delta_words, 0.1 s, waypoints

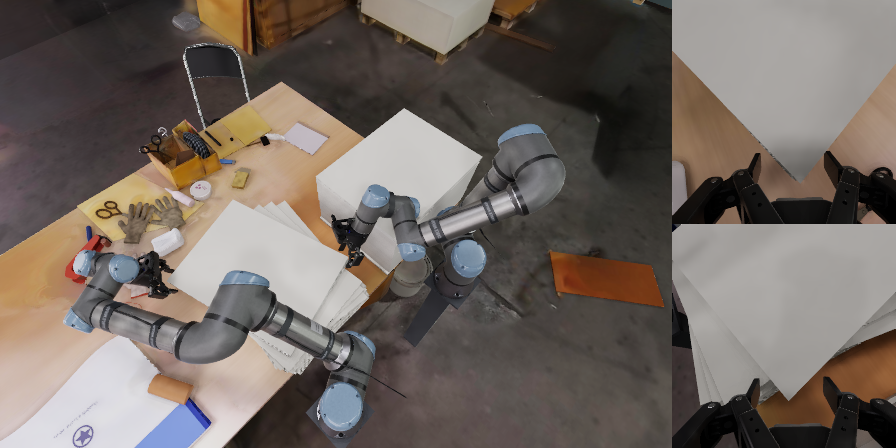R 33 1185 579, -31 92 -25, -31 15 94, 76. L -574 1223 504, 49 86 16, 27 3 -96, 76. Camera 1351, 0 85 52, 100 0 0

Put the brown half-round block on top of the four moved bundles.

R left 6 up 73 away 14 tipaway 0 close 1 L left 13 up 42 near 21 tipaway 0 open 11
